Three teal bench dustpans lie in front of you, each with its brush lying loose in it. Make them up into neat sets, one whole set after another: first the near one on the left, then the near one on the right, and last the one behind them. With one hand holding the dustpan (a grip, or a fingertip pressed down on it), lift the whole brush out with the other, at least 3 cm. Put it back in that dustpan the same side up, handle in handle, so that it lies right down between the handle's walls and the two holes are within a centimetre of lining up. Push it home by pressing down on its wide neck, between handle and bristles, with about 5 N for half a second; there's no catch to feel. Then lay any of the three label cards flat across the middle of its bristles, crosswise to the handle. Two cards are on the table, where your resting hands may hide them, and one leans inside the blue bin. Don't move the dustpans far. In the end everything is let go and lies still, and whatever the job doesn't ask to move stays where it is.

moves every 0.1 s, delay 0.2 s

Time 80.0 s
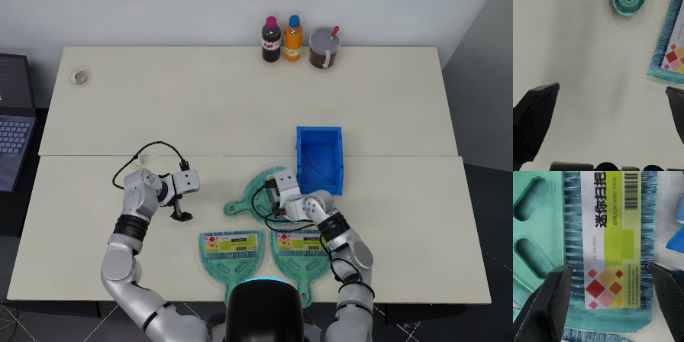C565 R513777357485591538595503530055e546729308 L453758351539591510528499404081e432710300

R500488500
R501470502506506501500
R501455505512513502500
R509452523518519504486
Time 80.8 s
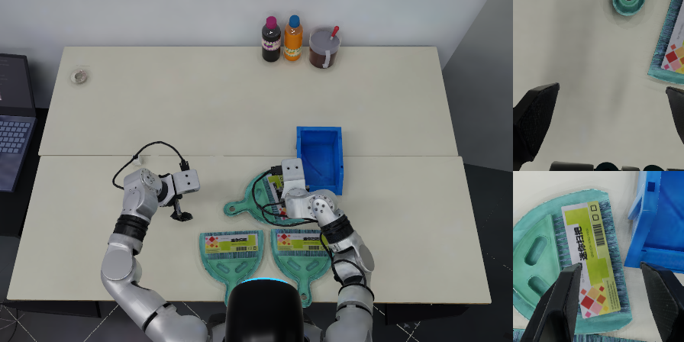C565 R517761365495582557600499510043e547730307 L453758351539591510528499404081e432710300

R509496511504505500500
R503497504
R502497502
R502497502
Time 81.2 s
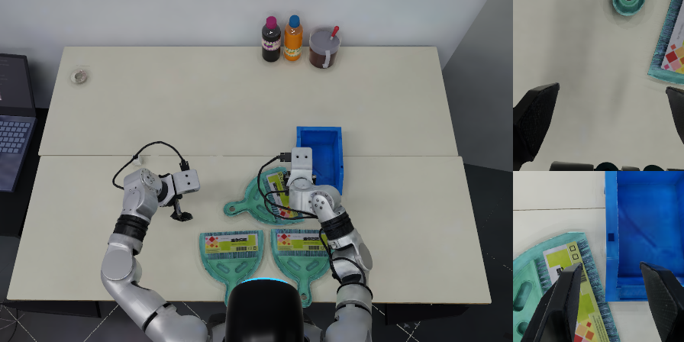C565 R522759372501576564600500499042e546729308 L453758351539591510528499404081e432710300

R501497502
R501497501
hold
hold
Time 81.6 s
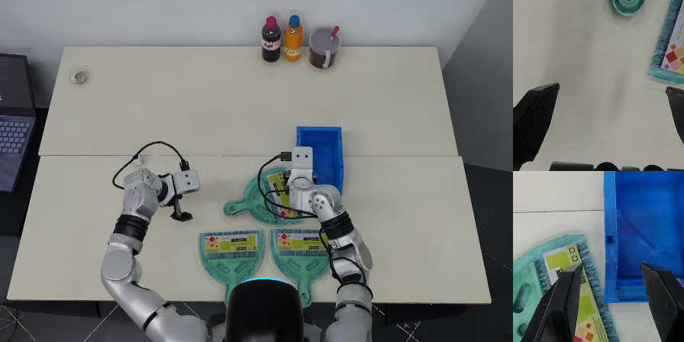C565 R522758372501576565600500498042e546729308 L453758351539591510528499404081e432710300

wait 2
R500505504
R500510508
R501516511
R501519510
R500518510
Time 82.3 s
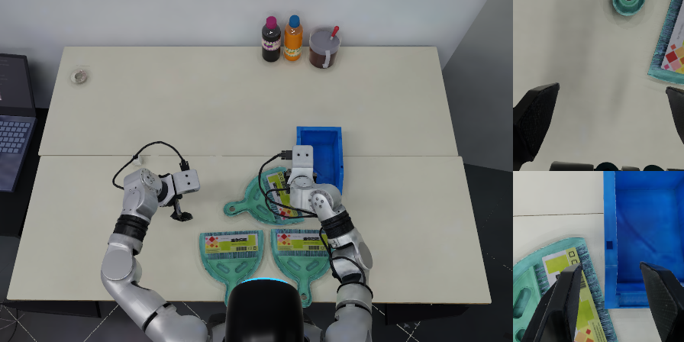C565 R522759374501576565600500498042e545728309 L453758351539591510528499404081e432710300

R500517509
R500512506
R500508502
R500503500499499499460
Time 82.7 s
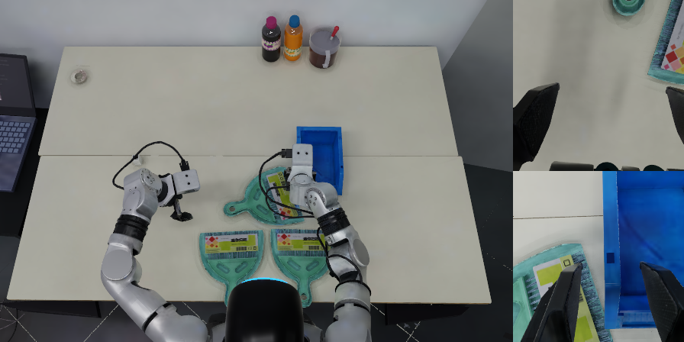C565 R522765377501576565600500498042e543727309 L453758351539591510528499404081e432710300

R499502500499499499460
R499502499499499499471
R500503499500500499488
R499503499500500499488
